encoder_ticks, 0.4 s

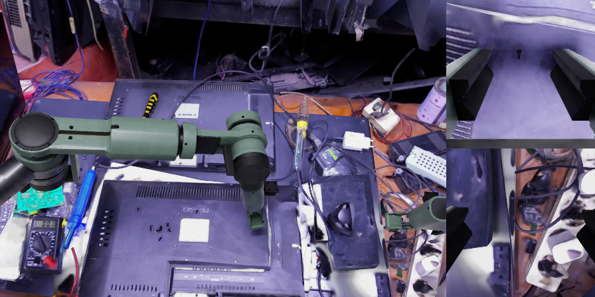R joints 116 -72 -65 -117 27 134 7, 400 -456 123, 24 1 -97, -2 -100 -1, 75. L joints -2 108 4 -48 -96 71 -1, 433 -119 99, 2 -11 -99, -98 -18 0, 45. Camera 11 -75 967, 56 3 -83, 6 -100 0
3364,1231,1313,712,2350,3576,2127,75,2030,3280,2094,1500,958,2851,2037,45

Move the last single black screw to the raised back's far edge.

3364,1235,1318,714,2353,3576,2125,75,1997,3269,2107,1481,922,2853,2031,52
